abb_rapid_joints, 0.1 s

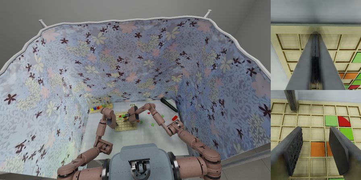R joints -43 102 67 -44 49 73 -73, 518 103 50, 4 70 -72, 100 1 7, 35. L joints -122 -108 111 -88 -8 118 -121, 475 191 21, 1 -21 -98, 100 0 1, 0. Camera -78 10 1220, 64 -4 -77, -9 -100 -3
T_ROB_R: MoveAbsJ [-42.5,102.4,67.4,-44.4,48.8,72.6,-73.2], vmax, fine, tool0;
T_ROB_R: g_MoveTo 34.7;
T_ROB_L: MoveAbsJ [-121.8,-108.5,110.8,-88.1,-7.9,117.8,-121.3], vmax, fine, tool0;
T_ROB_L: g_MoveTo 0.0;

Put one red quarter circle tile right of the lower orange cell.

T_ROB_R: MoveAbsJ [-42.6,102.2,67.3,-44.8,48.7,72.5,-73.0], vmax, fine, tool0;
T_ROB_L: MoveAbsJ [-121.8,-108.5,110.8,-88.2,-7.9,117.8,-121.3], vmax, fine, tool0;
